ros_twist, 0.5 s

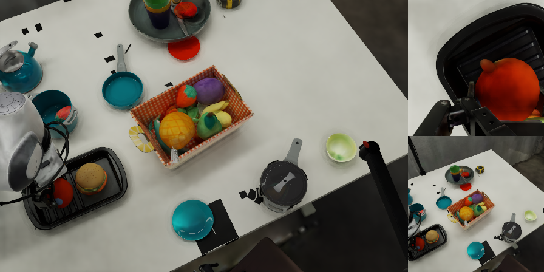R 564 74 41, -16 12 -98, 78 -59 -20, 67. Camera 115 -58 1040, 34 -23 -91, -57 -82 0

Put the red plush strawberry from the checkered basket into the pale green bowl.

twist: {linear: {x: 0.026, y: -0.080, z: 0.172}, angular: {x: -0.02, y: -0.03, z: 0.00}}
gripper: {position: 0.088}
